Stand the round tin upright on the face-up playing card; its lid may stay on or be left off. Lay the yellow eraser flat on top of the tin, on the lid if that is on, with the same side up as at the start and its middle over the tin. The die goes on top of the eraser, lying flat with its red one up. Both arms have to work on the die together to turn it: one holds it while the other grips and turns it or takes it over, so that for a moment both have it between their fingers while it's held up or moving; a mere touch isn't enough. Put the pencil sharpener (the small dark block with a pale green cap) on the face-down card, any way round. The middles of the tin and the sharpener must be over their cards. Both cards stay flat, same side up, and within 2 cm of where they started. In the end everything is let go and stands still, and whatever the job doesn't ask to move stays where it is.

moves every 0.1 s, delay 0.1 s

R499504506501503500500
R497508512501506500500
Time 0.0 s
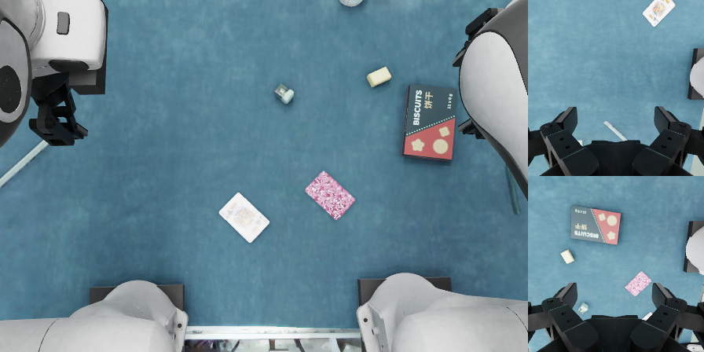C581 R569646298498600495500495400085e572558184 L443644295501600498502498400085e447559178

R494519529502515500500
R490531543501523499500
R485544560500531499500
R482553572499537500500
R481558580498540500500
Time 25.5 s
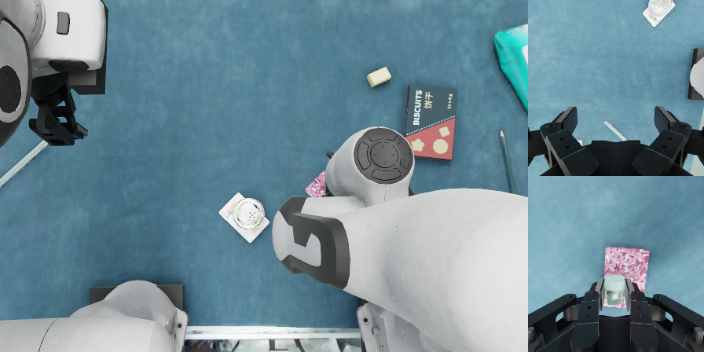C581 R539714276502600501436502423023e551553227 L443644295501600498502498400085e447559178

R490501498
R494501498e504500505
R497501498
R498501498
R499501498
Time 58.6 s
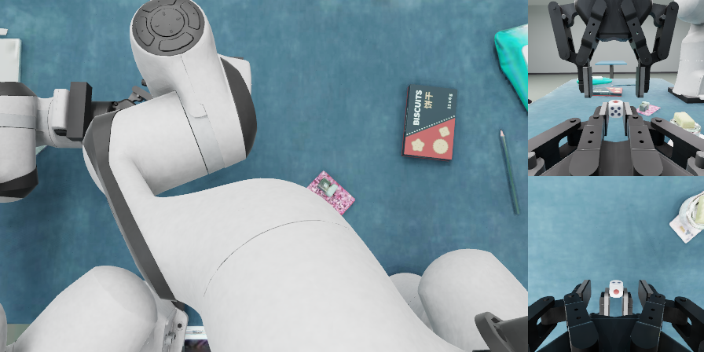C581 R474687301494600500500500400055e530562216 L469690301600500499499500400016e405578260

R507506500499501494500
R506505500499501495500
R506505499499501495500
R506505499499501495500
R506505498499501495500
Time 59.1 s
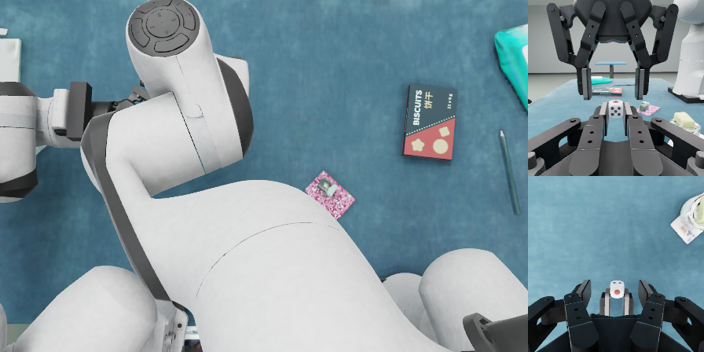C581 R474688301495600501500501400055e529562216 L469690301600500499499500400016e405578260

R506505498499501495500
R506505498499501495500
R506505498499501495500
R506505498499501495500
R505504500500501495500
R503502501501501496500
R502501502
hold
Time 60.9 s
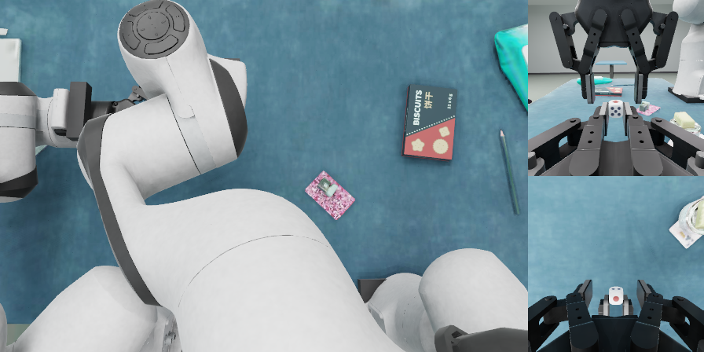C581 R475689301500600500499500400047e526564214 L469690301600500499499500400016e405578260

R501499500500500500460
R501499500500500500466
R501499500500499500475
R501499501500499500483
R501500501500499500484
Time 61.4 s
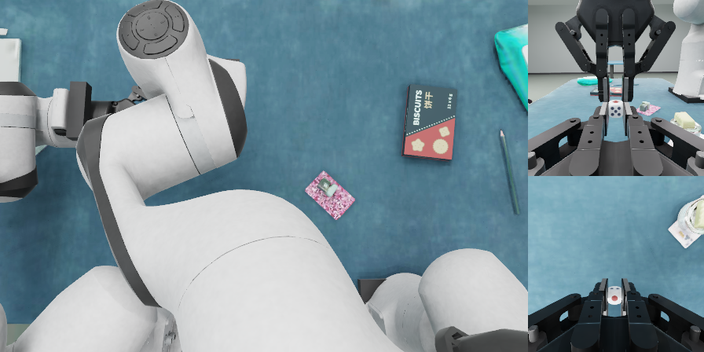C581 R475689301500600500499500400016e526564214 L469690301600500499499500400016e405578260

R501500501500499500484
R501500501500499500484
L501500499500500500534
L501500499500500500534
R502500500 L498499499500500500534
R502500499 L496498499500500500526
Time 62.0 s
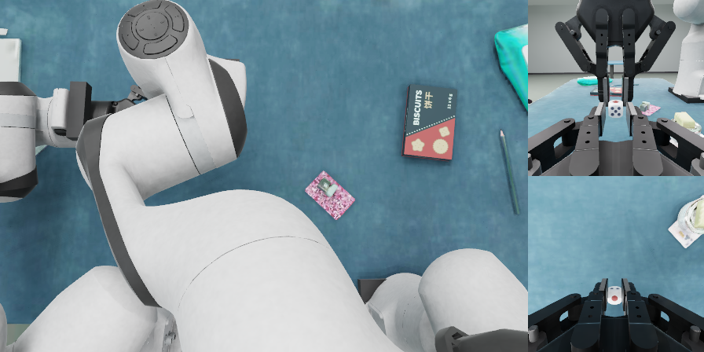C581 R475689301500600500499500400016e526564214 L469690301600500499499500400028e405577260

R507501492 L484495500500500500517
R512502484 L472492500500500500509
R522504470 L458489500
R529507458 L448487500
R533509448 L453489500
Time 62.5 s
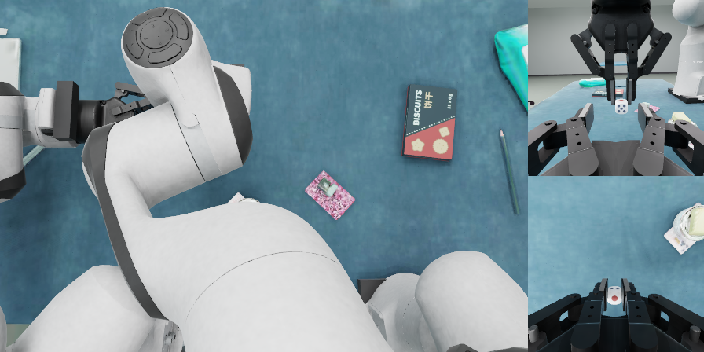C581 R478689298502600501500501400016e528563211 L463688301600500500500502400050e404577258

R535511442 L462492500
R537513439499501503490 L478496500497502501500
R538515439499501503490 L489500499497502501500
R537517442 L496501499497502501500
R536517446 L497502498498502500500
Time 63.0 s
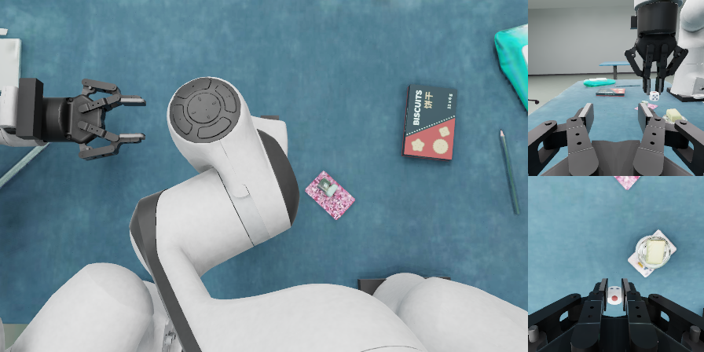C581 R490690278502600499500499400016e541558200 L452685301600500501501502400050e403575254

R533517459 L497502498498502500500
R529516470503499501490 L497502499498502500500
R522517484503499500490 L497502499498502500500
R516519493 L497502499498502501500
R510520498 L497502499498502501500
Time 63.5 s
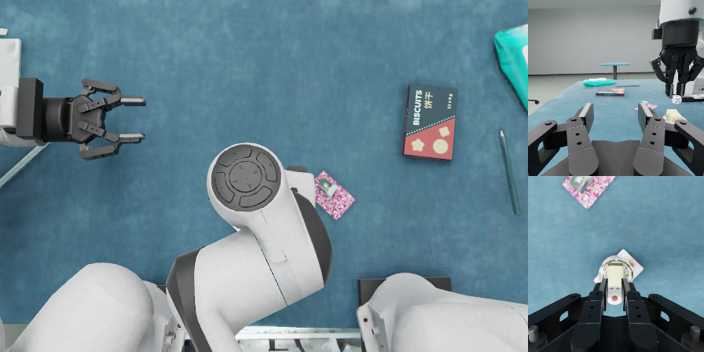C581 R499695264502600499499499400016e549559190 L452685301600500501501502400050e403575254

R506521499 L497502499498502501500
R503520498 L497502499498502501500
R502518497499500503490 L497502499498502501500
R501514497498500503490e495496518 L497502499498502500500
R502511496499500503490e497497513 L497502500
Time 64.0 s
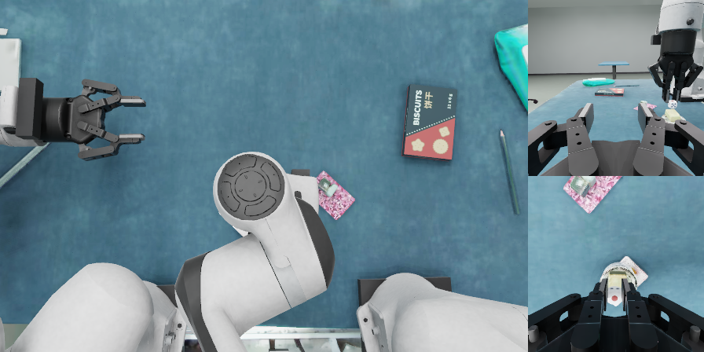C581 R501699265502600501499501400016e547558193 L452685301600500501501501400050e403575254

R502508497 L498501500
R501507498
R502507498
R502507498
R502506498
R502506498
R502506498
R502506498
R502506498 L500502500
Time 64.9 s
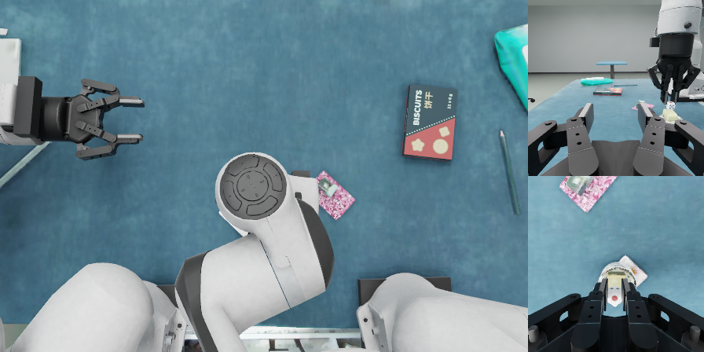C581 R501700264502600501499501400016e546558194 L452685301600501499499500400050e403575254

R503506498
R503505498
R502504499
R500502499
hold
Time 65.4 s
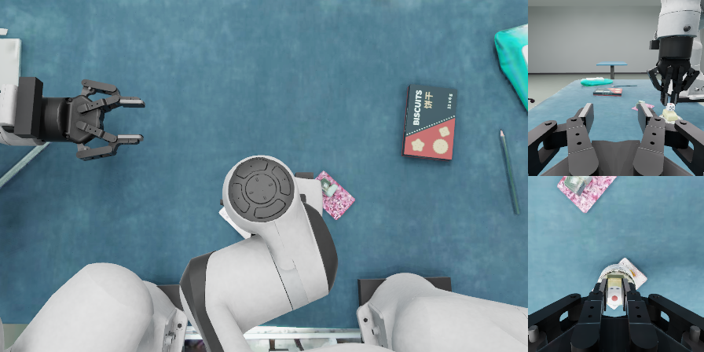C581 R502702264500600501499501400016e546558195 L452685301600500500500500400050e402576255

hold
hold
hold
R499499500500500500534
R499499500500500500534
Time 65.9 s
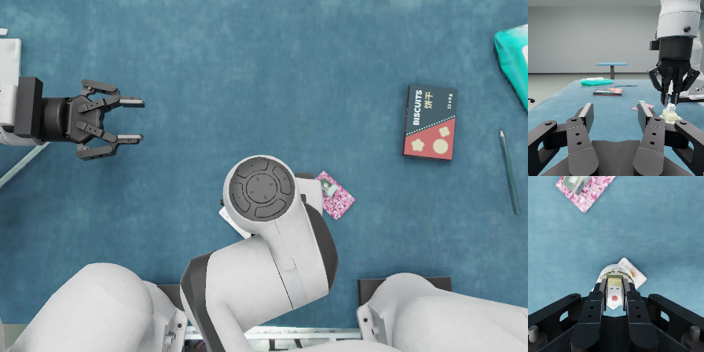C581 R501702264500600500499500400016e546557196 L452685301600500500500500400050e402576255

R499498500500500500534
R499497500500500500525
R499490500500500500517
R499482500500500500509
R500469503
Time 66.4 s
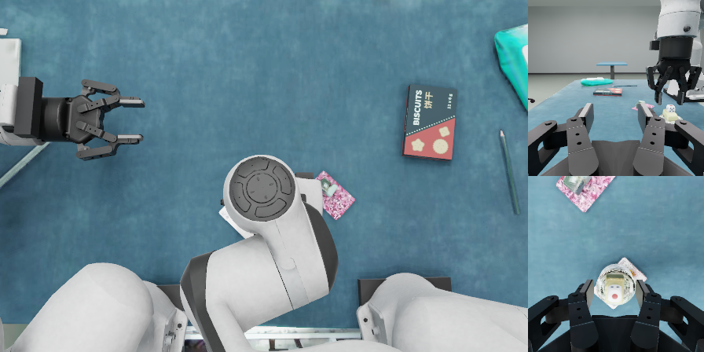C581 R501701264500600500499500400049e547558195 L452685301600500500500500400050e402576255

R501459505
R503454517
R505452528
R510456543502499497500
R514460554501499497500e486503503
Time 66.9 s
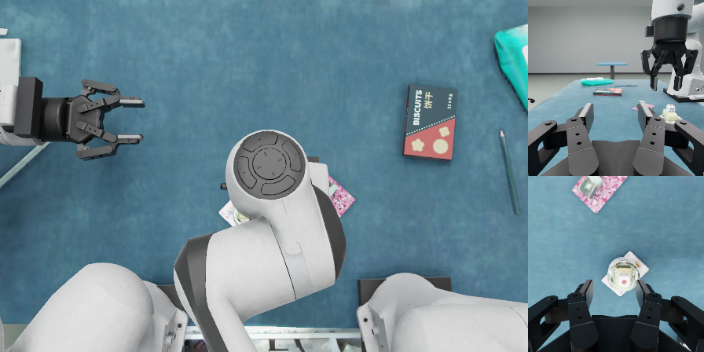C581 R501690269498600500499500400050e550560187 L452685301600500500500500400050e402576255

R515466557499499497500
R515471556498499498500
R511477543497499498500
R506483529497499498500
R502489514497499498500
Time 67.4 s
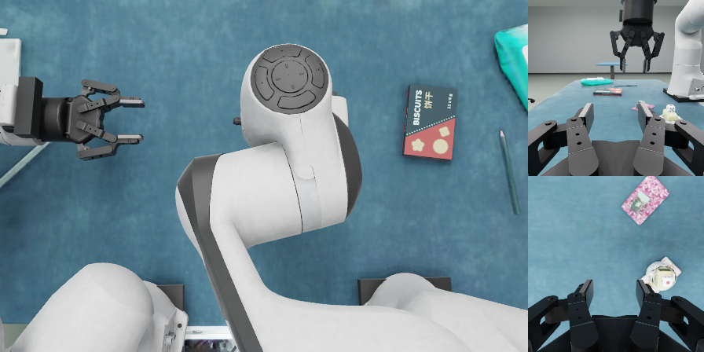C581 R506680289498600503498503400050e545560191 L452685301600500500500500400050e402576255

R500493504497499498500
R500494499497499497500
R502494498497499497500
R502494498498499497500
R502494498498499497500
